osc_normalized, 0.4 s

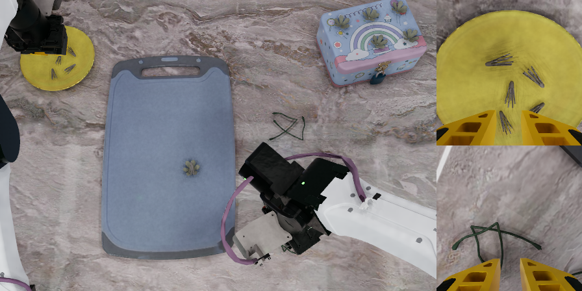R 178 -108 34, 4 4 -100, 82 56 6, 16. L 516 335 48, 13 0 -99, -1 -100 0, 19. Camera -1 -10 871, 36 2 -93, 1 -100 -2

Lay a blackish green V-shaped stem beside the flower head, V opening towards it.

[-0.020, -0.019, -0.072, -0.015, 0.023, -0.004, 0.66, 0.000, 0.000, 0.000, 0.000, 0.000, 0.000, 0.59]
